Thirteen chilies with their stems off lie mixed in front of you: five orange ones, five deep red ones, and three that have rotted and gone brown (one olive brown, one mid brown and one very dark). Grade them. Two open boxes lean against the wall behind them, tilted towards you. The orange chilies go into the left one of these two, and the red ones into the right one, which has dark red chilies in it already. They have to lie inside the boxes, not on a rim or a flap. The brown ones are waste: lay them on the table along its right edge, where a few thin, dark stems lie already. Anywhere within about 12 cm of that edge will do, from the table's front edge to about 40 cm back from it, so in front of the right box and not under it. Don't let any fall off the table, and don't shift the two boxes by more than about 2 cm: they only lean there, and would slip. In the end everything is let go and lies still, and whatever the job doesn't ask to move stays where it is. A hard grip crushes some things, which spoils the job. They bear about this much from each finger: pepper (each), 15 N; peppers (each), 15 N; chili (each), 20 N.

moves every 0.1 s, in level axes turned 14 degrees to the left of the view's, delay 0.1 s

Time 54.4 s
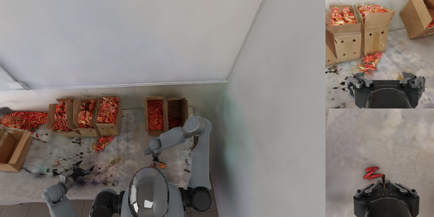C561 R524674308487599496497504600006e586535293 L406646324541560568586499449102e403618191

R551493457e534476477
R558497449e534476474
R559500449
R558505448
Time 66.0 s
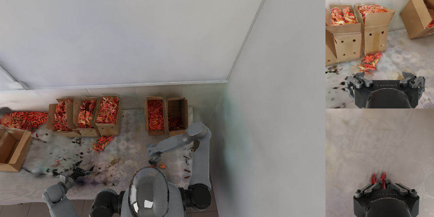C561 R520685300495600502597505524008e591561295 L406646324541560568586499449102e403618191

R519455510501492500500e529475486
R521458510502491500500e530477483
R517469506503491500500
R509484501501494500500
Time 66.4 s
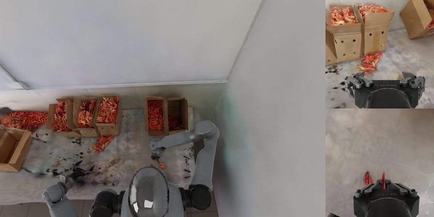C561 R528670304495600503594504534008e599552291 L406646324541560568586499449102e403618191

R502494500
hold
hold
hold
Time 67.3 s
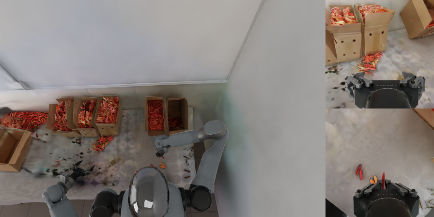C561 R540655308492599507579502562007e606535280 L406646324541560568586499449102e403618191

R563452525510466493500e481401455
R567458533510467491500e497438455
R565463539509469491500e506463460
R557474549509473491500
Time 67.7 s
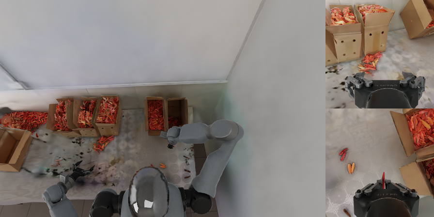C561 R559640320495598517545487589007e604508268 L406646324541560568586499449102e403618191

R553482559510477492500
R543498563508485494500
R536509566508493496500e488513524
R526526564507497498500e489527535
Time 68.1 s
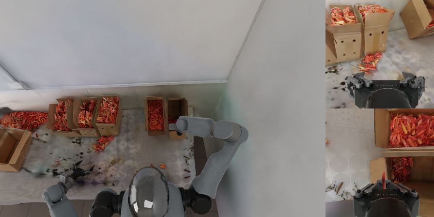C561 R577635344497596528515472595007e603506266 L406646324541560568586499449102e403618191

R522535563506500498500
R514546552504501499500
R509550545
R505540527e500542523
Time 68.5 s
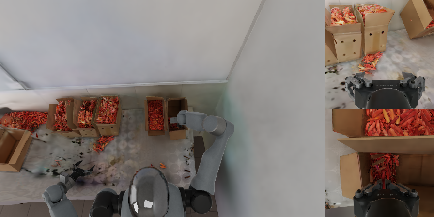C561 R584650367499594535513465593007e600519279 L406646324541560568586499449102e403618191

R503526515e504530512
R501512507501501500513
R501506503500500500513
R500501502500500500509
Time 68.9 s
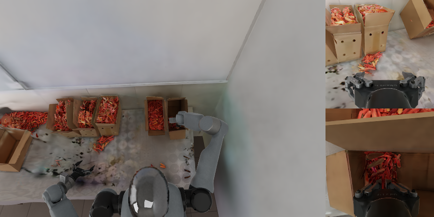C561 R585660372499594535513465593014e600530285 L406646324541560568586499449102e403618191

hold
hold
hold
R498488495
R498476490
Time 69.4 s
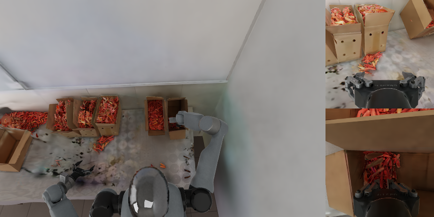C561 R585659372499594535513465593019e600529284 L406646324541560568586499449102e403618191

R496458474
R494448459
R487454445497499501500
R482464437495499501500
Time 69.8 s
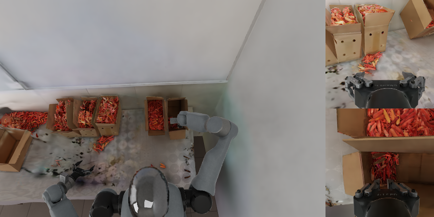C561 R584642361500594535513465593019e604516274 L406646324541560568586499449102e403618191

R475479432493505503500
R469489432492509504500
R460502435491512505500
R455509439491515506500e495496501
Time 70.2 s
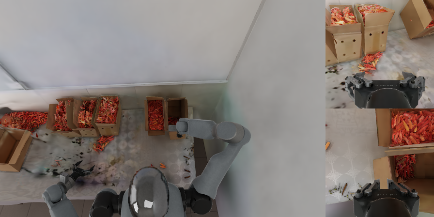C561 R572635331499597524528477593019e606506264 L406646324541560568586499449102e403618191

R451519444491517506500e486502517
R451526449491517504500
R448533455490517503500
R446537460490518503500e456516545
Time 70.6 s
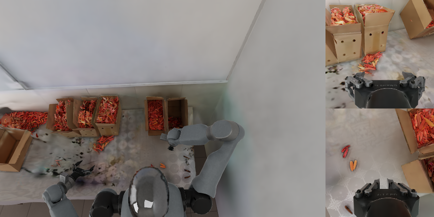C561 R555643312496599514552490585019e601508270 L406646324541560568586499449102e403618191

R445541468492518503500e448521547
R449543474493517501500
R451546478493515501500
R453547482495512500500e477563536
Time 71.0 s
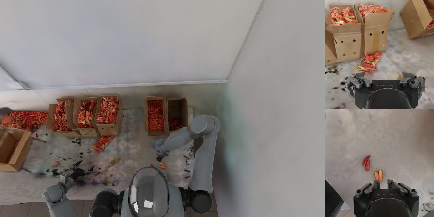C561 R532660298494600503574502568019e585519287 L406646324541560568586499449102e403618191

R469537487498508500500e496559524
R480527487498505502500
R493513495
R499504499e504510501
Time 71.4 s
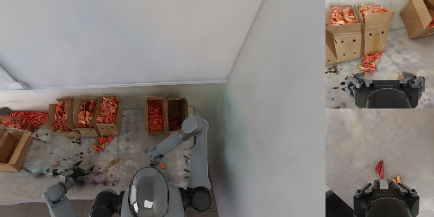C561 R521674293494600500580505560019e580537296 L406646324541560568586499449102e403618191

Re506506500
hold
hold
hold
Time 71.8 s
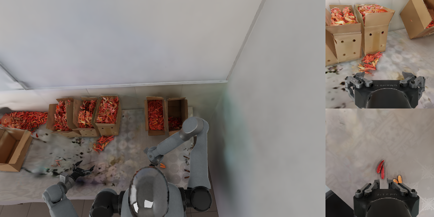C561 R521674293494600500580505559019e581539297 L406646324541560568586499449102e403618191

hold
hold
hold
hold
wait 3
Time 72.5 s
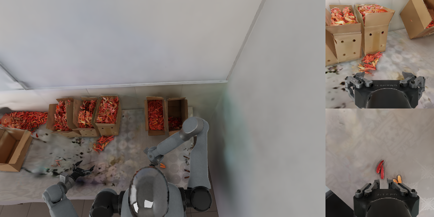C561 R521674293494600500580505559019e581539297 L406646324541560568586499449102e403618191

hold
hold
R500510500
R500521500500501500500
R500527498e511540503
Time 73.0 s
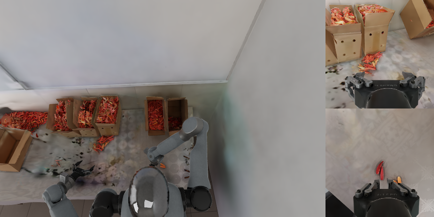C561 R521677293494600501581505559019e581542297 L406646324541560568586499449102e403618191

R499527497e515545501
R498520496
R498512498
R499506501500501500489
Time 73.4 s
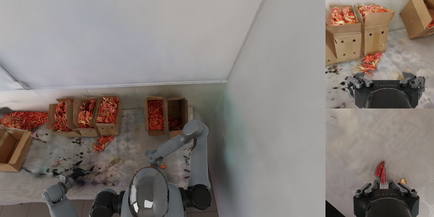C561 R521686293494600500581505559019e584554298 L406646324541560568586499449102e403618191

R500503499500501500489e503507499
R500500499500500500492e503505499
hold
hold
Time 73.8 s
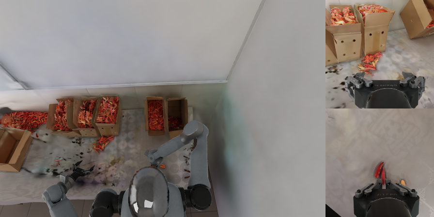C561 R521687293494600500581504558009e585556297 L406646324541560568586499449102e403618191

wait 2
R501493502
R502485504
R510467510500498500500
R518453513501495500500e526464485
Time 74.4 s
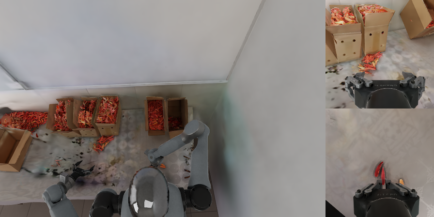C561 R522682294495600500581505559008e587552296 L406646324541560568586499449102e403618191

R519457514502494500500e525465484
R517467509502493500500
R509483504501496500500
R502494502
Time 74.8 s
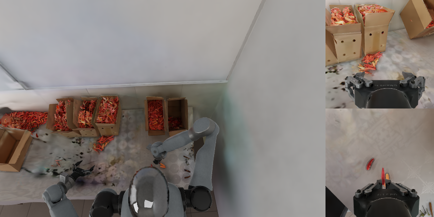C561 R530668298495600501576503565008e595541291 L406646324541560568586499449102e403618191

hold
hold
R506491502501497500500
R514482505502494500500
R529467513504489500500
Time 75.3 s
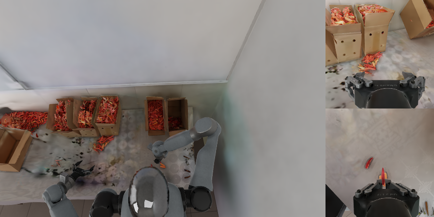C561 R532665299495600502573502568008e597536289 L406646324541560568586499449102e403618191

R540456517506484499500e510434465
R547454524508482498500e496419460
R553456529509481495500
R554463534508482495500
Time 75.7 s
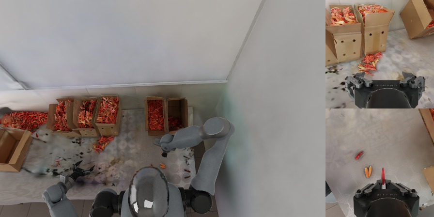C561 R547648307495599509553495585008e601515276 L406646324541560568586499449102e403618191

R551468538508482496500e507468463
R549476546508484496500e495473476
R549481553509485494500
R544492559509488495500
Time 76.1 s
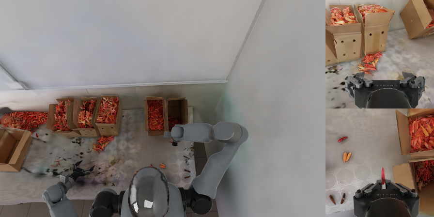C561 R566636324496598519526482595008e603503263 L406646324541560568586499449102e403618191

R538499561508490496500
R532510562507495497500e490515524
R528517564507499498500e492524530
R522527563506500498500
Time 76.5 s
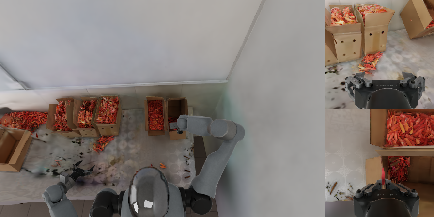C561 R579637349498595530513471595008e601506268 L406646324541560568586499449102e403618191

R518534561505501499500
R511539552503500499500
R509541545e497550530
R505532529e502540519
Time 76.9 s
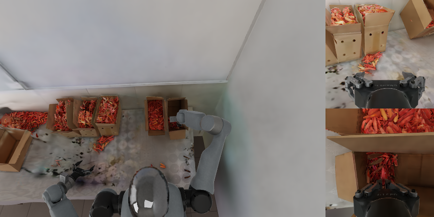C561 R585653372499594535511466593008e598522282 L406646324541560568586499449102e403618191

R504523516
R503510508501501501513
R501503504501500500513
R500500503501500500510
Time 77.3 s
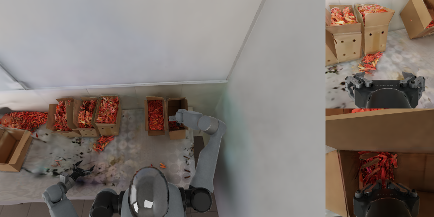C561 R586659376499594535513465593018e598531287 L406646324541560568586499449102e403618191

R500499502
R500499502
R501500502
hold
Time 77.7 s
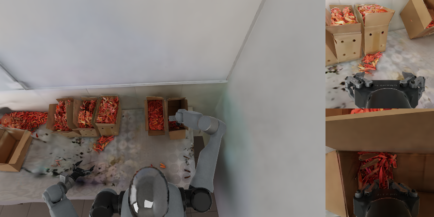C561 R586659376499594535513465593021e598531286 L406646324541560568586499449102e403618191

hold
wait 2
R499490494
R498480488
R496464472
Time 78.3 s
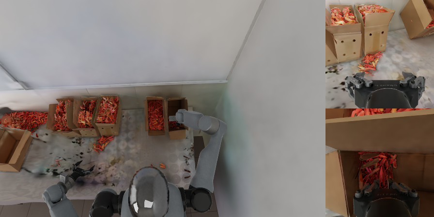C561 R586656374499593536513465593021e600527283 L406646324541560568586499449102e403618191

R493455457
R488457445497500501500
R484465439495499501500e514463460
R479476434494503502500e511471465
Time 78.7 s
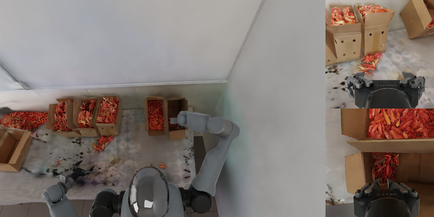C561 R583641358499594534513466593021e604514273 L406646324541560568586499449102e403618191

R473483433493508504500
R465494436493512505500
R461501439493516506500
R454511442491519507500e494499505
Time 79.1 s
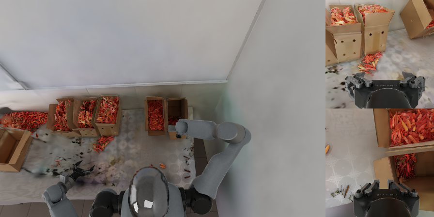C561 R573635333499597526530476592021e607507263 L406646324541560568586499449102e403618191

R451517448491522507500e483500517
R450523455491523505500
R448528458491524505500
R445532466492523504500e453510543
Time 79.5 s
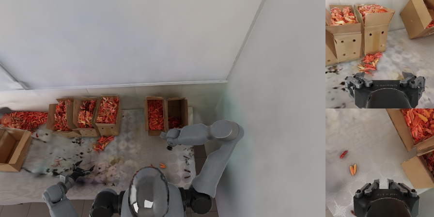C561 R553643312496599515564491576021e601509270 L406646324541560568586499449102e403618191

R445535470492523503500e451519544
R447538478493522502500
R446540482493522502500
R450541486494518501500e478560536
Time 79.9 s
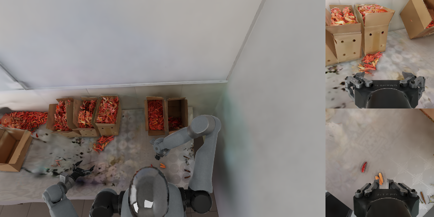C561 R531658300495600506587502549021e585520287 L406646324541560568586499449102e403618191

R453542488496515501500e497580530
R466534487497511502500
R480524489498506502500
R493511496e505524503
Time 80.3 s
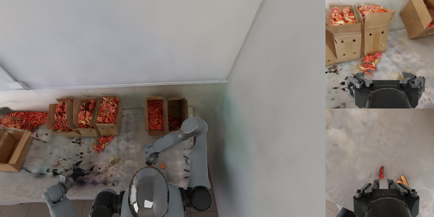C561 R515672295495600502595505531021e580542297 L406646324541560568586499449102e403618191

R498504498e508517500
R498500499
hold
hold
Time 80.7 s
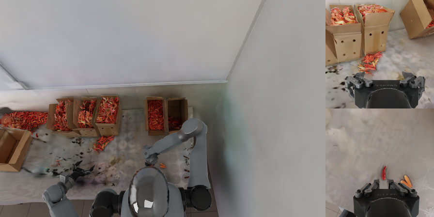C561 R514674294494600502595505530021e581548298 L406646324541560568586499449102e403618191

hold
R501510501500499500500
R502520501500498500500
R502527498e509538499
R501528498e513545497
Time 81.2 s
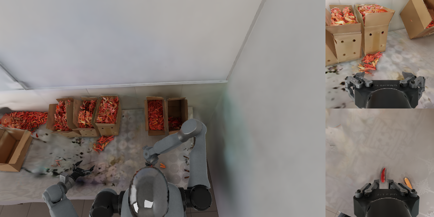C561 R514679295495600503595504532021e581551298 L406646324541560568586499449102e403618191

R499521496
R499512499
R499505501500500500488e505514497
R499503499500499500488e506512497
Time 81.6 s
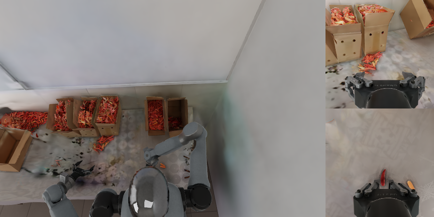C561 R515686295495600502595504532019e584562298 L406646324541560568586499449102e403618191

R499501498500500500492
hold
hold
hold
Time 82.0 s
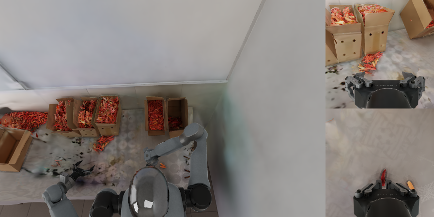C561 R515687295495600502595504532011e586564297 L406646324541560568586499449102e403618191

R500493501
R502486504
R513471512500496500500e522484492
R524460517500493500500e532474487
R525465517502492501500
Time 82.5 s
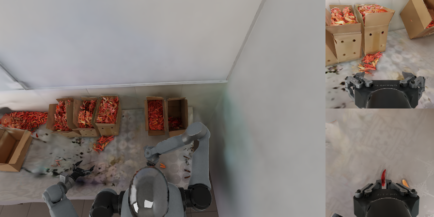C561 R518679297495600501593504536011e590561295 L406646324541560568586499449102e403618191

R522474513503492501500
R513487504501495500500
R505495502
R500499499
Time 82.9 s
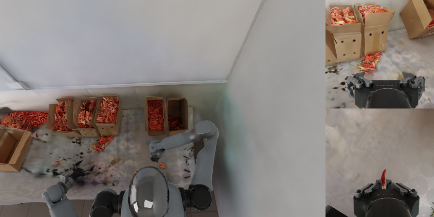C561 R526670302495600503590504544011e598552291 L406646324541560568586499449102e403618191

hold
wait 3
R510493504501496500500
R520485508502491500500
R539473517505482498500
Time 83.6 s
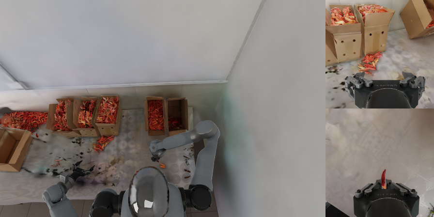C561 R528668303494600503587503549011e600549289 L406646324541560568586499449102e403618191

R552466522507475498500e516432473
R559464527508472497500e495405471
R567463532509470493500
R566466535509471492500
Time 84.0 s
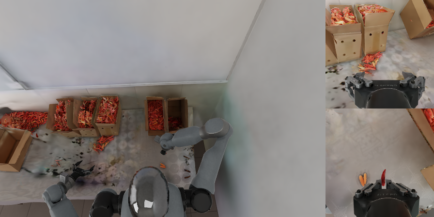C561 R548655314494599511562495579011e605526279 L406646324541560568586499449102e403618191

R560470538509473493500e505461467
R554474546509477493500e491464479
R553474554509480492500
R544482561509486494500
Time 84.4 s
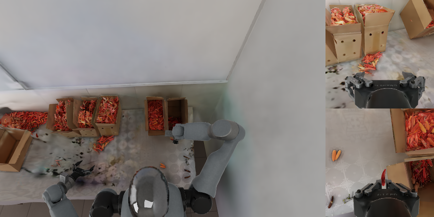C561 R572643334497597523520478596011e605510269 L406646324541560568586499449102e403618191

R538488568509493496500
R525504569507498498500e489518525
R518517570507501499500
R509535558504500499500
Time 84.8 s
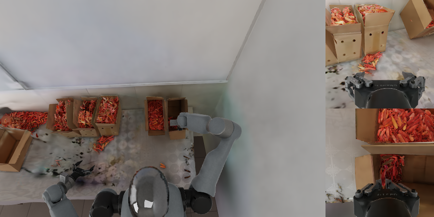C561 R582641358498595533513468594011e602512273 L406646324541560568586499449102e403618191

R505545547
R502539528e497541523
R502527515e504530511
R501512508501501501513
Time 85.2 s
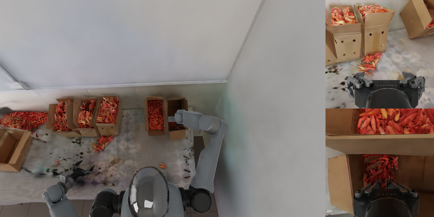C561 R583656373499594535512466593011e598527285 L406646324541560568586499449102e403618191

R501504504501501500513
R501500503501501500509
R500500502
hold
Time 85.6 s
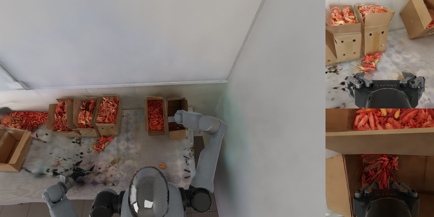C561 R584658374499594535513465593022e599530286 L406646324541560568586499449102e403618191

hold
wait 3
R500488495500500500493
R499477491500500500493
R497461473500500500495
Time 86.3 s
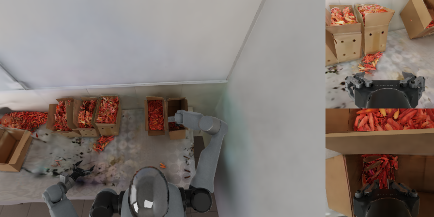C561 R584656373499593536513465593019e600528284 L406646324541560568586499449102e403618191

R494453456
R488463441496500501500
R483477433493500502500
R476495428490505503500
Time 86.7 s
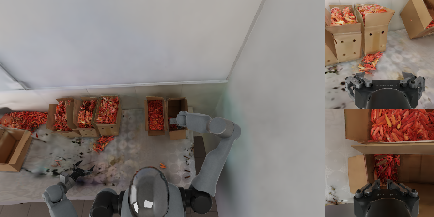C561 R581640356499594533515467593016e605514272 L406646324541560568586499449102e403618191

R472505430490509504500
R463516436490511505500
R459522440489514505500e490502511
R453529446488515505500e480507525
